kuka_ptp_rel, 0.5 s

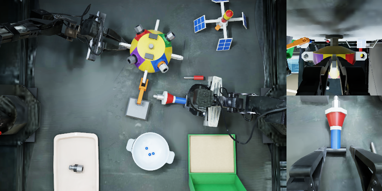R joints -10 -7 64 -5 -12 3, 50 -137 37, 10 69 -72, 99 -12 2, 41. L joints 56 25 34 80 -64 -32, 227 78 62, -22 -93 -29, 97 -23 0, 8. Camera -2 2 907, 8 1 -100, 0 -100 -1

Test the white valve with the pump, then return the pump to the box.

R: PTP_REL {A1 0.17, A2 0.19, A3 0.00, A4 1.01, A5 -0.15, A6 -1.16}
R: GRIP(40.2)
L: GRIP(0.0)
